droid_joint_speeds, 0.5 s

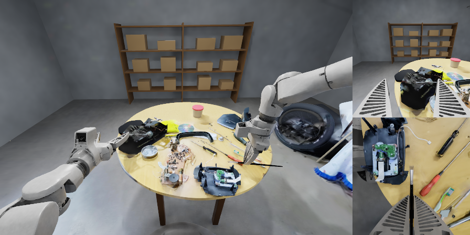R joints 52 -50 -148 -99 47 -30 47, 356 -302 64, 1 7 -100, 99 -12 0, 7. L joints 99 1 -18 -151 -8 46 -11, 387 312 203, 97 0 -24, 0 -100 0, 118. Base. Camera -121 24 590, 86 1 -51, 0 -100 -1

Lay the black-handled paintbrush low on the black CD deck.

[0.01, -0.02, 0.39, -0.24, 0.77, -0.87, -0.53, 0.98, 0.00, 0.00, 0.00, 0.00, 0.00, 0.00, 0.00, 0.01, 0.000, 0.000, 0.000]
